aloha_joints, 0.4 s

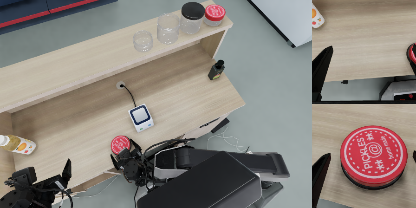R joints 63 163 -81 -70 -49 4, 347 104 40, 91 20 -37, 21 -98 0, 105. L joints 0 79 -21 -37 -5 5, 345 314 260, 81 -11 -58, -13 -99 1, 106. Camera 152 27 846, 36 -20 -91, -48 -88 0
[0.003, 1.380, -0.366, -0.653, -0.096, 0.087, 1.00, 1.094, 2.848, -1.412, -1.219, -0.862, 0.075, 0.99]

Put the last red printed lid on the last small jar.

[0.003, 1.380, -0.366, -0.653, -0.096, 0.087, 1.00, 1.056, 2.890, -1.519, -1.158, -0.825, 0.065, 1.00]
